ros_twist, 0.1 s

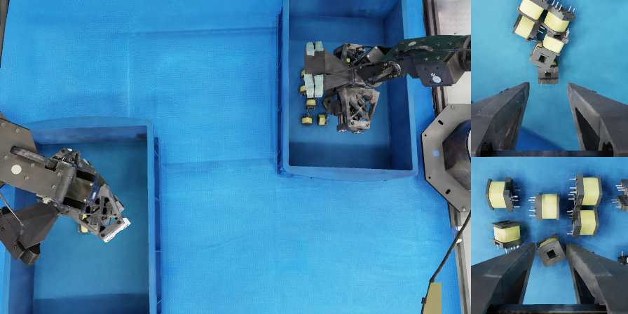R 110 -202 26, 0 28 -96, 100 0 0, 24. L -82 208 58, 0 0 -100, 77 64 -1, 29. Camera -163 9 802, 21 -4 -98, 0 -100 4

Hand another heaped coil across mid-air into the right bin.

right_twist: {linear: {x: 0.000, y: 0.000, z: 0.000}, angular: {x: 0.00, y: 0.00, z: 0.00}}
right_gripper: {position: 0.024}
left_twist: {linear: {x: -0.001, y: -0.005, z: -0.025}, angular: {x: 0.00, y: 0.00, z: 0.00}}
left_gripper: {position: 0.030}
